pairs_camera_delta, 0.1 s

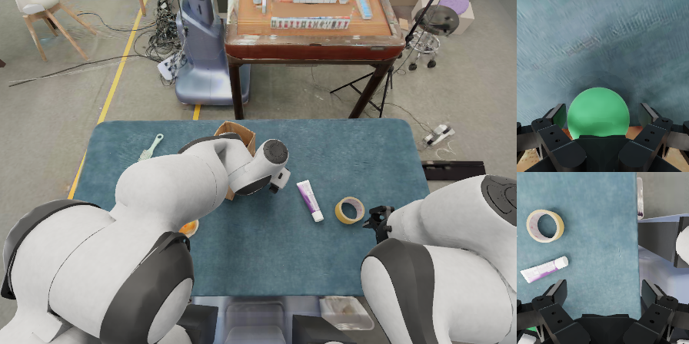R 258 172 528, -3 43 90, -11 89 -43, 85. L -13 28 887, -18 25 95, -48 82 -30, 83. Camera 852, 0 -40 -92

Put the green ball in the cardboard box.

L: position x=+2 y=-4 z=-2 rotation rx=+0.3 ry=+0.1 rz=+0.3 grip=-42
